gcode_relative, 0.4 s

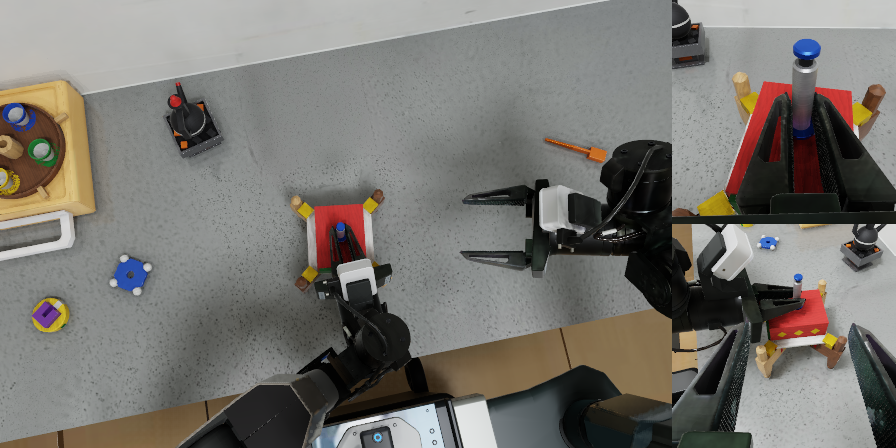R 292 -159 273, 26 91 -31, 96 -28 -1, 58. L 337 -9 140, 98 3 -17, 3 -100 0, 12. Camera 199 27 902, 20 -4 -98, -20 -98 0

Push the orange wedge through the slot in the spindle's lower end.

T1 G91 G1 X0.0 Y0.0 Z0.0 A0.0 B0.0 C0.0 S58.6
T2 G91 G1 X0.0 Y0.3 Z-11.7 A0.4 B-0.1 C-0.4 S0.0
